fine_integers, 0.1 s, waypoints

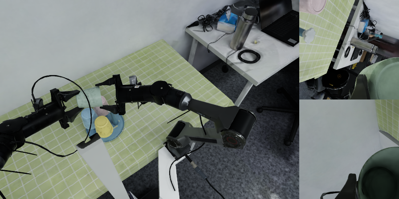R 237 -120 292, 68 68 -28, -59 28 -75, 75. L 268 -39 299, 27 -91 -32, 36 -21 91, 58. Camera -208 -3 878, 46 -34 -82, -59 -81 0
23679,-11958,29179,-13894,12307,-822,7485,26755,-3851,29863,18203,5454,15,5773

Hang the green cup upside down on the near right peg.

23616,-11991,29210,-14030,12263,-837,9958,26730,-3851,29805,18196,5413,-51,4692
